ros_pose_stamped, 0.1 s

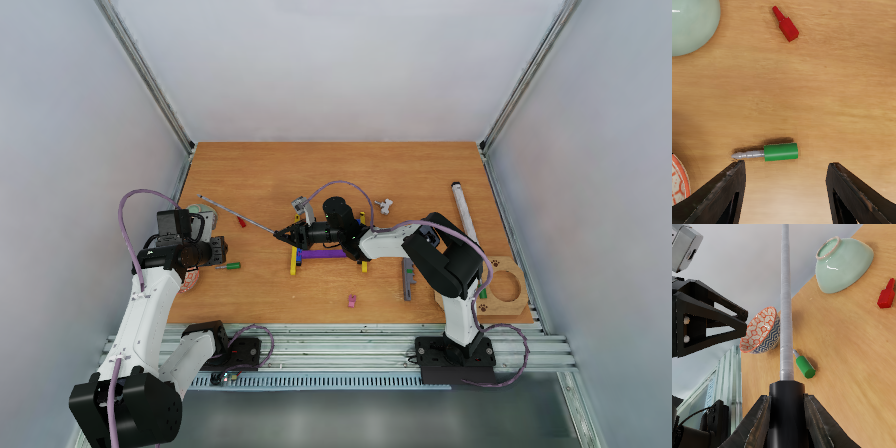R 281 152 142, 7 97 -23, 70 -21 -69, 18. L 241 322 138, 52 -5 -85, 4 -100 8, 45. Camera -107 4 858, 51 0 -86, 0 -100 0
right_pose: {position: {x: 0.2815, y: 0.1524, z: 0.1419}, orientation: {x: -0.735, y: -0.274, z: -0.259, w: 0.564}}
right_gripper: {position: 0.0177}
left_pose: {position: {x: 0.2413, y: 0.3221, z: 0.1377}, orientation: {x: 0.961, y: 0.032, z: 0.271, w: 0.033}}
left_gripper: {position: 0.0451}

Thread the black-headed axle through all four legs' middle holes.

right_pose: {position: {x: 0.2811, y: 0.1176, z: 0.2015}, orientation: {x: -0.710, y: -0.168, z: -0.256, w: 0.634}}
right_gripper: {position: 0.0000}
left_pose: {position: {x: 0.2603, y: 0.3016, z: 0.1618}, orientation: {x: 0.929, y: 0.096, z: 0.334, w: 0.129}}
left_gripper: {position: 0.0379}
